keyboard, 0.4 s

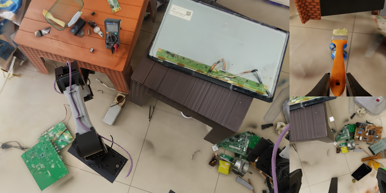R 348 745 29, 25 89 37, 82 1 -57, 90. L -293 1279 549, 9 25 96, 100 1 -9, 18. Camera 1021, 0 97 25, 100 0 0

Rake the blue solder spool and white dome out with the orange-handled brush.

L> a2 r3 s33 k4 e1 x14
